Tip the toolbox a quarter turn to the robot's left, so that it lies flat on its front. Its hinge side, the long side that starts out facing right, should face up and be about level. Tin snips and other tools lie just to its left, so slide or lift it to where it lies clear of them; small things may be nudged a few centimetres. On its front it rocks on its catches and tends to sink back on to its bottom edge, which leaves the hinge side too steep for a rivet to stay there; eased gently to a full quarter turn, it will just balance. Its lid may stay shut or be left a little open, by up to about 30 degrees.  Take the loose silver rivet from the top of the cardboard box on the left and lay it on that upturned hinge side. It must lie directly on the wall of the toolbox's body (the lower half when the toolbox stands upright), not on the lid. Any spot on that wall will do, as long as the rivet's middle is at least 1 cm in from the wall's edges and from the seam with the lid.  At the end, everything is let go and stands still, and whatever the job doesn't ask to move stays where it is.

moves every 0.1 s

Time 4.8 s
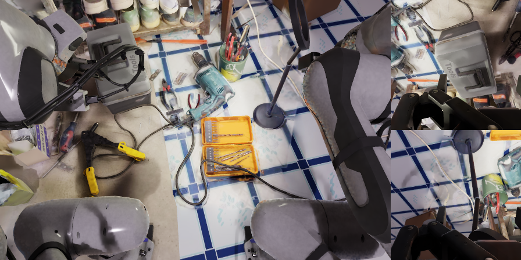C561 R576630364501586551400501501089e558590213 L431636364501588547400500502089e444590215

L496507515497498500491
L492514531495496499491
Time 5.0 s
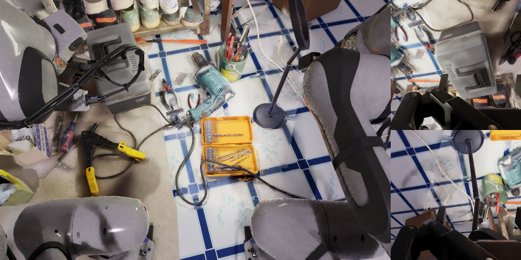C561 R576630364501586551400501501089e558590213 L431637365500589546400500502082e444589216

L487523552491494499482
L482530569488492498488
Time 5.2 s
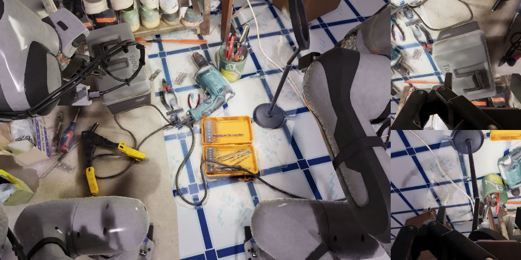C561 R576630364501586551400501501089e558590213 L430640370500590544400500499072e444583223

L479534581485491498479
L478537587484490497488
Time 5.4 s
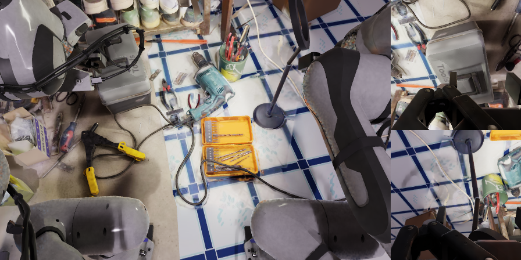C561 R576630364501586551400501501089e558590213 L427644379499592538400500496061e443573236

L479539590484489497477
L481540591485489497487
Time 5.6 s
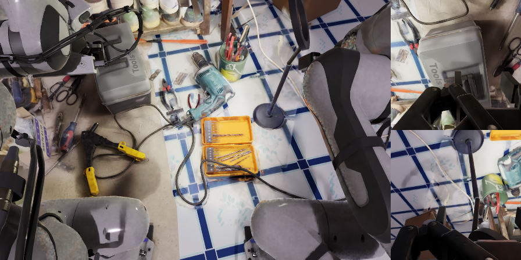C561 R576630364501586551400501501089e558590213 L424650390498595531400501491050e442566254

L482541590486490497476
L483541589486490497485
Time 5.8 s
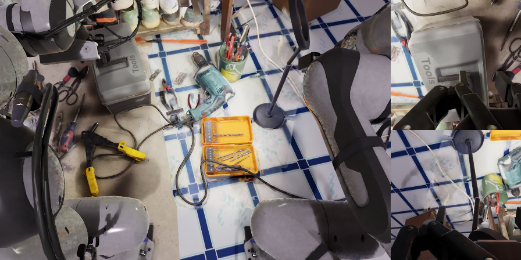C561 R576630364501586551400501501089e558590213 L421657401498597524401501486038e442563271

L484543586486490497484
L485545583485490497492
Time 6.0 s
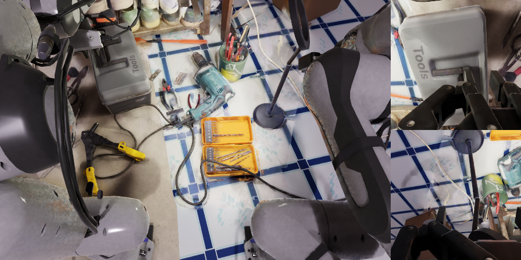C561 R576630364501586551400501501089e558590213 L419661409498598520401501483029e441563284

L487549578485490497500
L488552574485490498500
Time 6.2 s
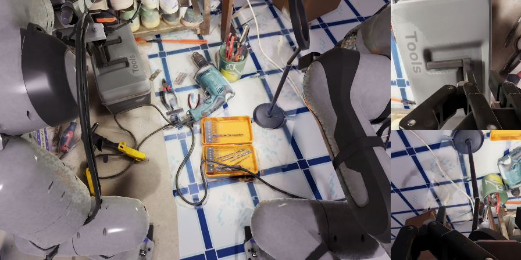C561 R576630364501586551400501501089e558590213 L416671422499599511403501477026e440567303

L491548560487491498500
L494543547489492498500
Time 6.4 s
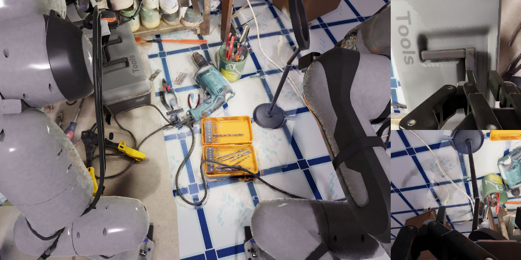C561 R576630364501586551400501501089e558590213 L415677428499600506403500474026e440572314

L497526530492494499500
L499509518495496499500
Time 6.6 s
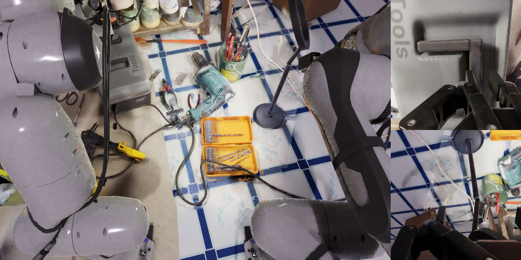C561 R576630364501586551400501501089e558590213 L414685434499600502404499472026e439577323

L500497509497497499500
L501491504
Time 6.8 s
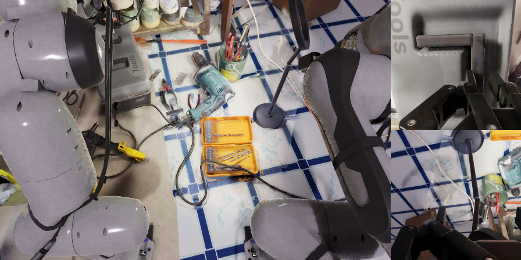C561 R576630364501586551400501501089e558590213 L414686436499600501404499471026e439579325

L502490501
L502492500
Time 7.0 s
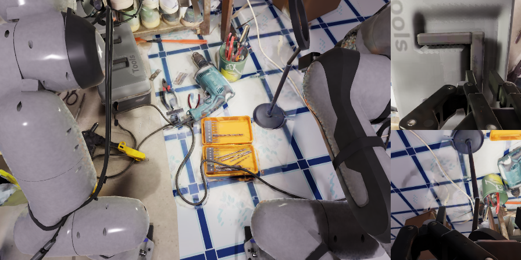C561 R576630364501586551400501501089e558590213 L414685436499600500404499470026e439579325

L502495500
L502498500
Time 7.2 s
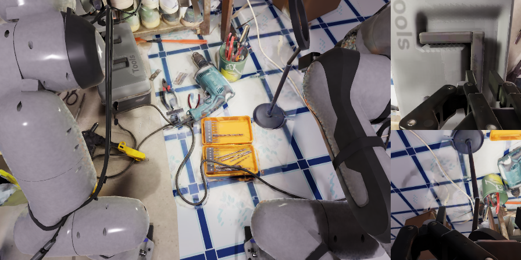C561 R576630364501586551400501501089e558590213 L414684436500600500405500470026e439579325

hold
hold
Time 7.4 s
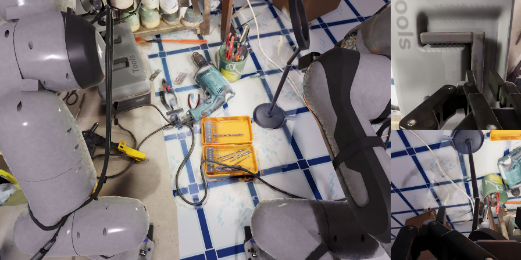C561 R576630364501586551400501501089e558590213 L414683436500600500405500469026e439579325

hold
hold
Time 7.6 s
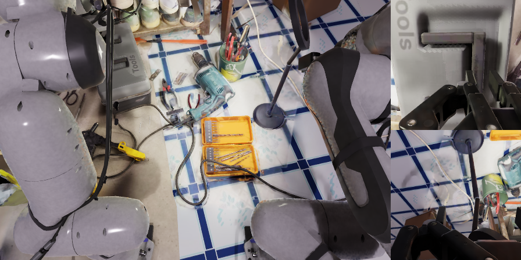C561 R576630364501586551400501501089e558590213 L415684436500600499405500469026e439579325

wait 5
L499508502501499500500
L499517504501497500500
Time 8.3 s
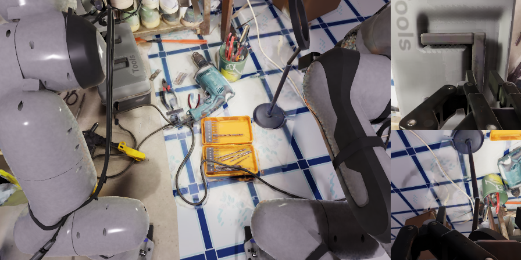C561 R576630364501586551400501501089e558590213 L415684435500600499405500469026e439579326

L499522504
L499524505
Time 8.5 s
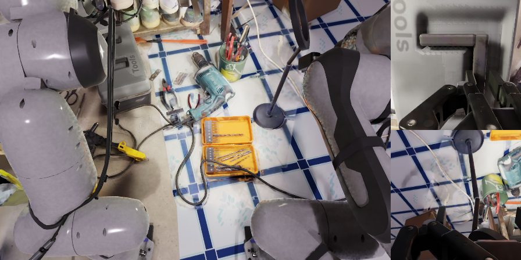C561 R576630364501586551400501501089e558590213 L415687435500600498405500467026e439580327

L499521505
L499516504
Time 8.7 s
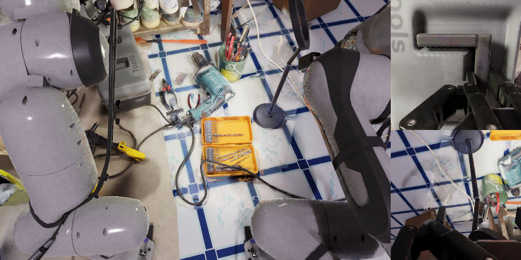C561 R576630364501586551400501501089e558590213 L415691436500600498406500467026e439581328

L499510503
L499506503
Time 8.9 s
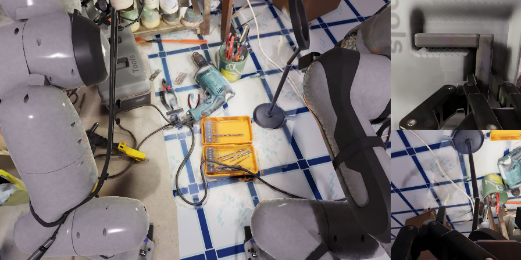C561 R576630364501586551400501501089e558590213 L414692436500600498406499467026e439582329

L500503502
L500501502
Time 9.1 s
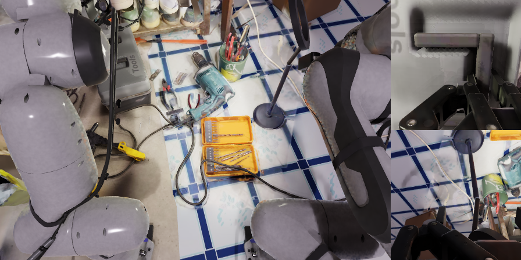C561 R576630364501586551400501501089e558590213 L414692436500600498406499467026e439582329

L500501502502500500473
L500501502502500500473
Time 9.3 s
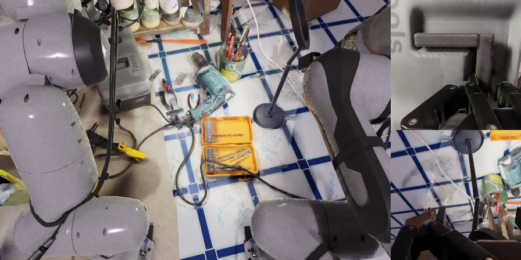C561 R576630364501586551400501501089e558590213 L414692436500600498406499467020e439582329

L500501502502500500477
L500501502502500500482
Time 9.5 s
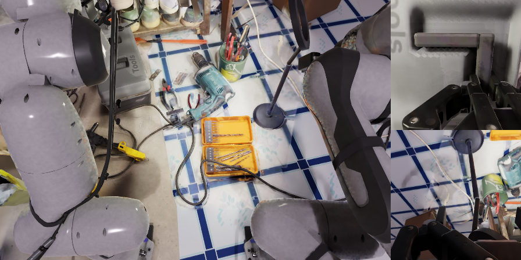C561 R576630364501586551400501501089e558590213 L414692436500600498406500467018e439582329

L500501502502500500482
L500501502502500500482
L500501502
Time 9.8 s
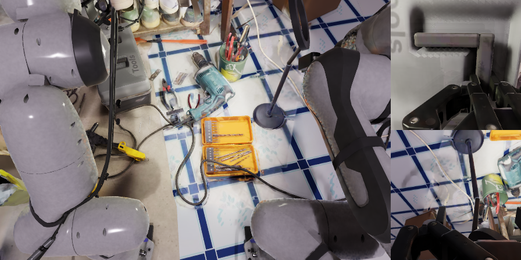C561 R576630364501586551400501501089e558590213 L414692436500600498406500467018e439582329

L500501502
hold
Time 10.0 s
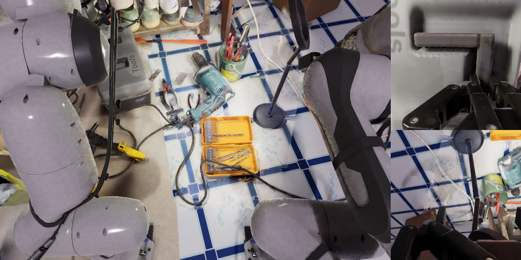C561 R576630364501586551400501501089e558590213 L414692436500600499406500467018e439582329

hold
L503499499501502500490
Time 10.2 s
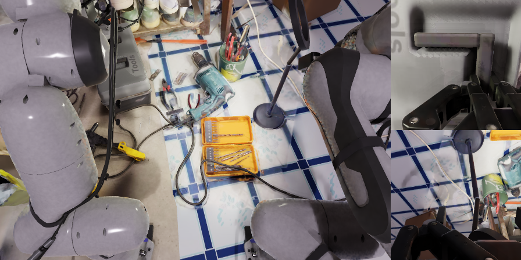C561 R576630364501586551400501501089e558590213 L414692436500600499406500467018e439582329

L506497497501504500490
L512497497500508500490
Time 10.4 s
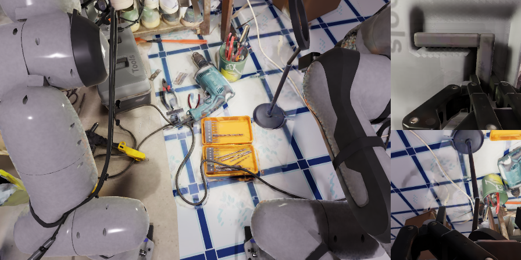C561 R576630364501586551400501501089e558590213 L414692436500600500406500467018e439581328

L518498497500512500490
L520498497499513500490
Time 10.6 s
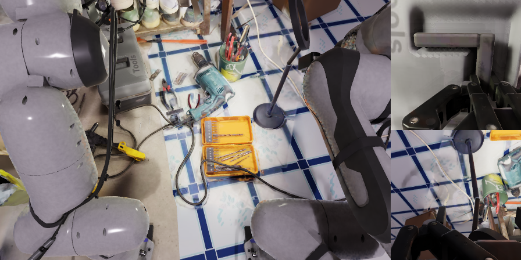C561 R576630364501586551400501501089e558590213 L416692437500600501404500470018e440581328

L520498495499512500490
L514498493498509500490
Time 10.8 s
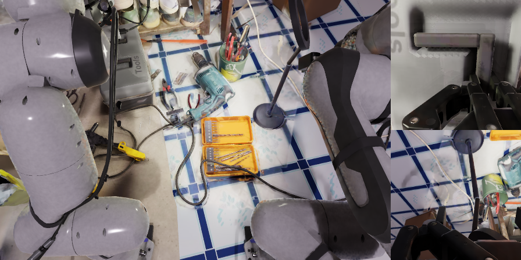C561 R576630364501586551400501501089e558590213 L419693438500600502403501474018e440581328

L508497492498507501490
L504497491497506501490
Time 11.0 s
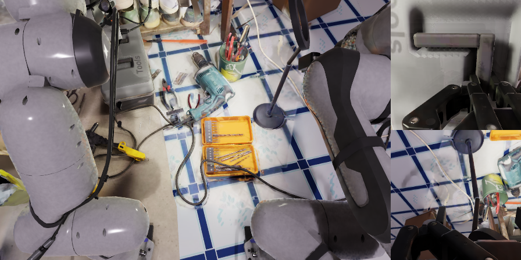C561 R576630364501586551400501501089e558590213 L420693438500600502403501475018e440581328

L503497491497505501490
L503497491497505501490
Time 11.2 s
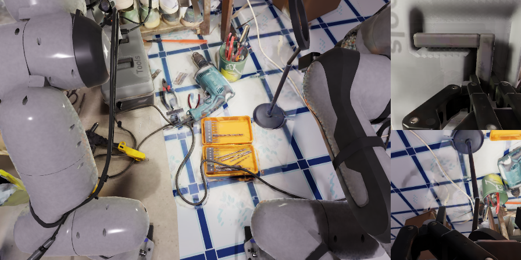C561 R576630364501586551400501501089e558590213 L420693438500600502403501476018e440581328

L503497491497505501490
L502497491497504501490
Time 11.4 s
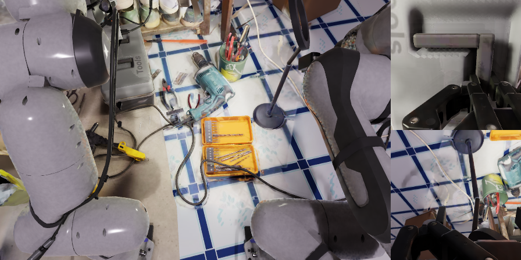C561 R576630364501586551400501501089e558590213 L420693438500600502403500477018e441581328

L501497491497503500490
L501497491497502500490
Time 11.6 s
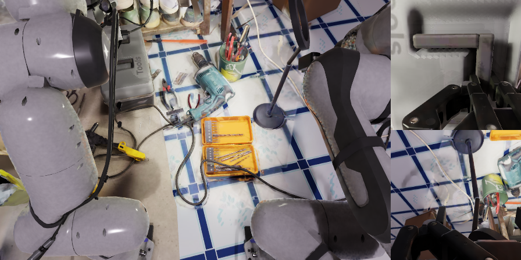C561 R576630364501586551400501501089e558590213 L420693437500600502402500479018e441581328

L500497492
L500497495
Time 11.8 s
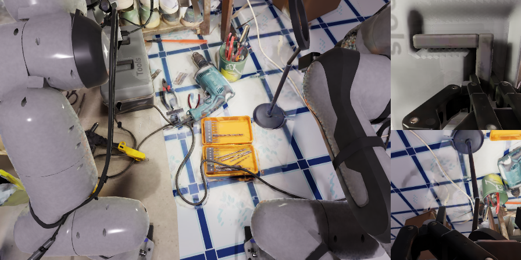C561 R576630364501586551400501501089e558590213 L421693436500600500402500480018e441581327

L499497497
L498498500
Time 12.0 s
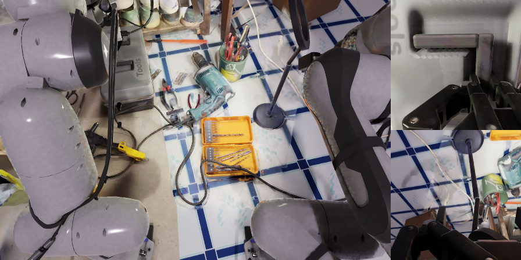C561 R576630364501586551400501501089e558590213 L421692435500600499402500480018e441580327

L498498501
L498498501
L498498501
L498498502
L498498502
L498498502
L498498502
L498498502
L499498502
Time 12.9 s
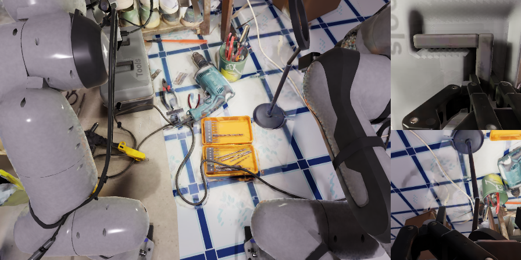C561 R576630364501586551400501501089e558590213 L420692435500600499402500480018e441580327

L499498502
L500498503
L500498503
L501498503
L496499500502499496490
L492499498503499492490
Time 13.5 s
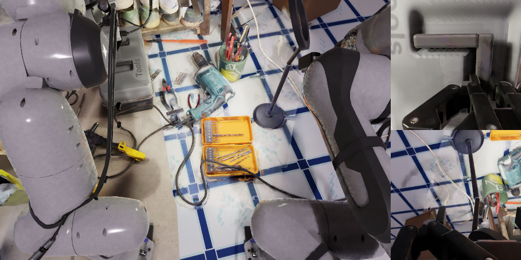C561 R576630364501586551400501501089e558590213 L420692435501600499402500479018e440580327

L484500496504500486490
L478500495505501481490
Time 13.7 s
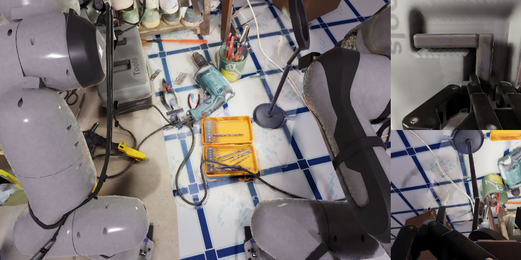C561 R576630364501586551400501501089e558590213 L417692435507600501403507478018e438580327

L475501493506502478490
L475503493506502477490
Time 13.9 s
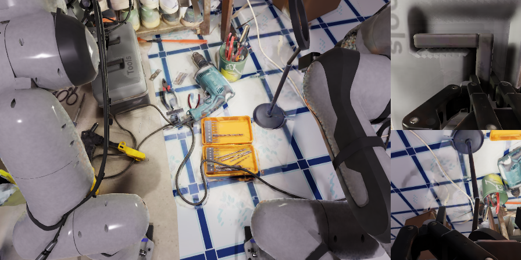C561 R576630364501586551400501501089e558590213 L412692433517598504404518478018e434580326

L476506493505502478490
L478509495505502478490
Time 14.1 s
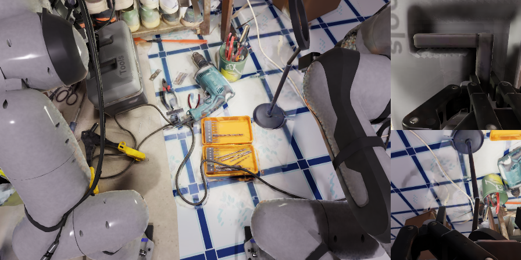C561 R576630364501586551400501501089e558590213 L408691432525597505406526478018e431580325

L481512499505503478490
L482514502505502478490
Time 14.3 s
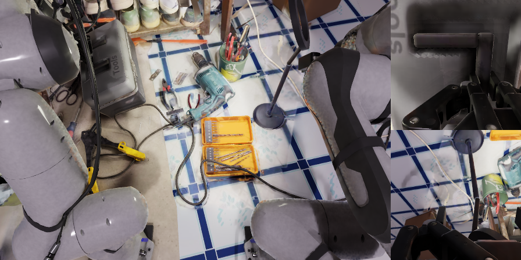C561 R576630364501586551400501501089e558590213 L403692430537593508410537479018e426582325

L483516503505502478490
L484518504505502478490
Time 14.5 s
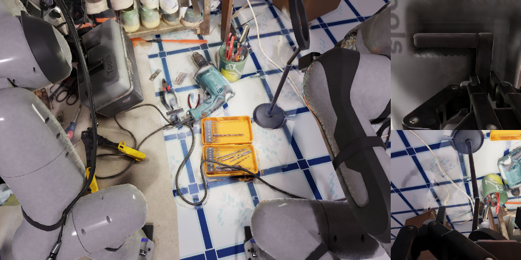C561 R576630364501586551400501501089e558590213 L400692429543590510413544480018e423583326

L485518504505502480490
L486519505504502481490
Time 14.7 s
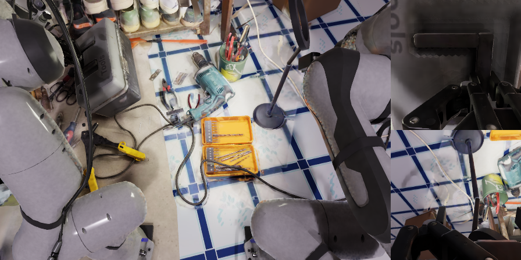C561 R576630364501586551400501501089e558590213 L396693428553584512418554481018e418586327

L484518504503502485490
L480518504503502488490
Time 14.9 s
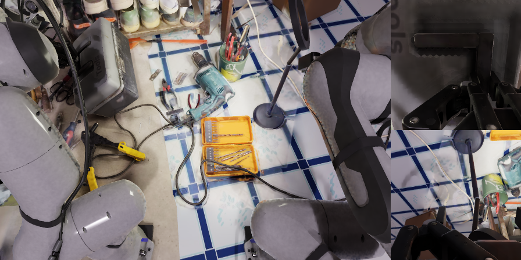C561 R576630364501586551400501501089e558590213 L393694427558580512422559482018e414589328

L472518502502501492490
L464519500502501496490
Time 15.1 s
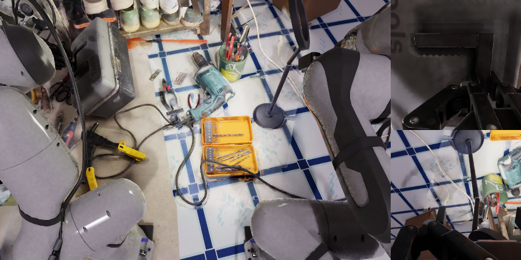C561 R576630364501586551400501501089e558590213 L390694427561578512423562483018e411591329

L456521498501500500490
L450523496500501503490
